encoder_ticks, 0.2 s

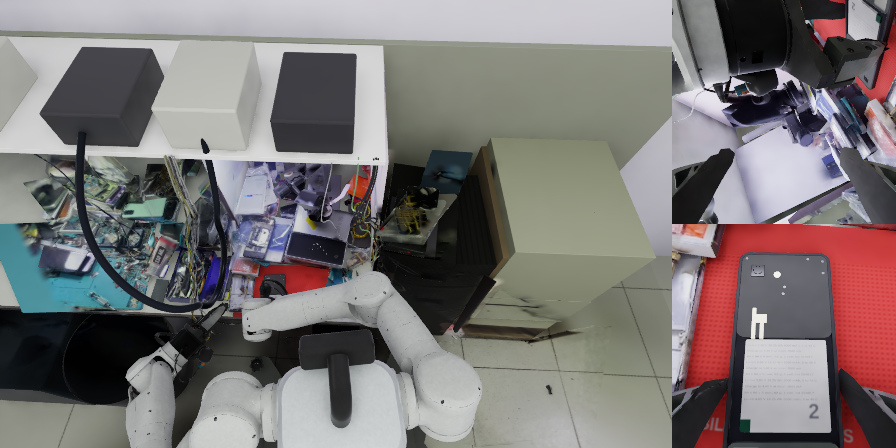R joints -25 -105 -17 -70 132 -10 -78, 376 186 13, 48 -3 -88, -5 -100 0, 82. L joints 129 -52 -114 -92 104 -35 59, 325 308 150, 72 -70 0, 33 34 -88, 82. Camera -96 8 1237, 53 -4 -85, -8 -100 -1
1762,853,1860,1248,3552,1931,1158,82,3511,1452,748,1001,3226,1652,2722,82

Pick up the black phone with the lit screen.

1764,853,1861,1251,3558,1936,1160,58,3511,1452,748,1001,3226,1652,2722,82
